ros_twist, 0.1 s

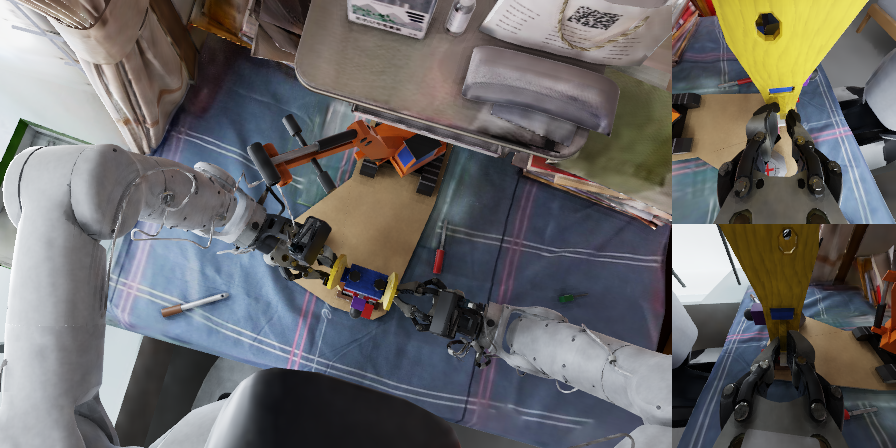R 297 -72 139, 6 99 -12, 100 -6 0, 8. L 303 43 139, -19 -89 -42, -98 19 5, 8. Camera 218 8 1192, 16 4 -99, 27 -96 0

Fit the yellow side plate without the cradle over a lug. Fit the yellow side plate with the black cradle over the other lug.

right_twist: {linear: {x: 0.000, y: 0.000, z: 0.000}, angular: {x: 0.00, y: 0.00, z: 0.00}}
right_gripper: {position: 0.000}
left_twist: {linear: {x: 0.000, y: 0.000, z: 0.000}, angular: {x: 0.00, y: 0.00, z: 0.00}}
left_gripper: {position: 0.000}
